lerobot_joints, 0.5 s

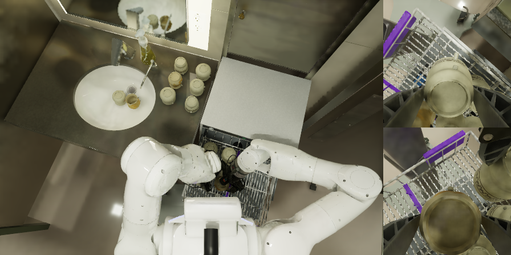R joints 6 -31 -30 -128 23 16 57, 202 -76 -24, -27 33 -90, 78 63 0, 64. L joints 125 100 -127 -127 33 -23 -1, 226 12 -18, -1 -1 -100, 92 40 -1, 54. Camera 80 46 1135, 31 2 -95, 3 -100 -1
{"right_j1.pos": 6.3, "right_j2.pos": -31.3, "right_j3.pos": -29.7, "right_j4.pos": -127.6, "right_j5.pos": 23.0, "right_j6.pos": 16.1, "right_j7.pos": 56.7, "right_grip.pos": 75, "left_j1.pos": 125.0, "left_j2.pos": 99.9, "left_j3.pos": -126.5, "left_j4.pos": -127.4, "left_j5.pos": 33.1, "left_j6.pos": -23.5, "left_j7.pos": -1.4, "left_grip.pos": 63}

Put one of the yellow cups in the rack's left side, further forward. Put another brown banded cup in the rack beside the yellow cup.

{"right_j1.pos": 0.6, "right_j2.pos": -34.2, "right_j3.pos": -32.5, "right_j4.pos": -123.5, "right_j5.pos": 19.0, "right_j6.pos": 14.0, "right_j7.pos": 51.2, "right_grip.pos": 62, "left_j1.pos": 137.0, "left_j2.pos": 102.6, "left_j3.pos": -124.1, "left_j4.pos": -121.6, "left_j5.pos": 34.1, "left_j6.pos": -21.3, "left_j7.pos": -7.5, "left_grip.pos": 50}
